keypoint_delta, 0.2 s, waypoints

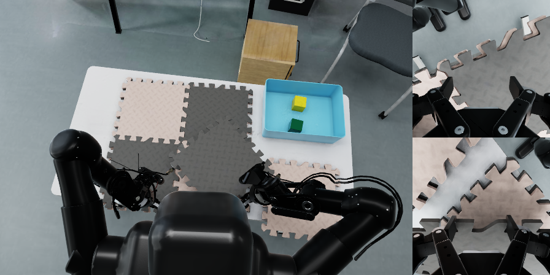R 174 1107 215, -16 97 21, -78 1 -62, 72. L -187 1151 193, 7 99 9, -88 2 47, 84. Camera 1219, 2 93 36, 100 -2 0

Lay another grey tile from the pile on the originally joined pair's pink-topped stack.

R484526503487502491509500503 L557487510513497523501499488
